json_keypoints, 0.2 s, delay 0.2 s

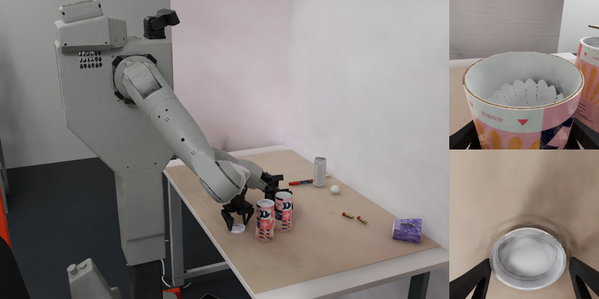R 343 -205 21, 1 0 -100, 99 16 1, 72. L 519 -257 91, -19 -98 -6, -98 19 -1, 67. Camera -334 -1689 941, 36 87 -34, 92 -39 0
{"right": {"points": [342.3, -205.1, 141.4, 297.4, -212.1, 21.2, 388.4, -197.1, 21.7]}, "left": {"points": [541.1, -139.4, 99.0, 475.7, -248.8, 91.2, 561.6, -265.2, 91.7]}}

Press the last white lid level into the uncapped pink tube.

{"right": {"points": [339.8, -206.4, 150.8, 299.1, -210.3, 30.8, 379.8, -198.1, 30.8]}, "left": {"points": [541.1, -139.5, 99.0, 478.9, -249.5, 91.3, 558.2, -264.7, 91.7]}}
